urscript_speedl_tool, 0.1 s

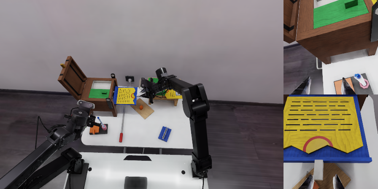R -17 869 603, -78 62 5, 5 -2 100, 24. L -297 781 422, -3 60 80, 95 28 -17, 37. Camera 1007, -2 82 57, 100 2 0

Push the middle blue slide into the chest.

speedl(in_tool([0.089, -0.013, 0.110, 0.05, 0.25, -0.02]), a=5) # right
rq_move(189) # right
speedl(in_tool([-0.037, -0.070, -0.035, -0.17, -0.14, -0.57]), a=5) # left
rq_move(150) # left
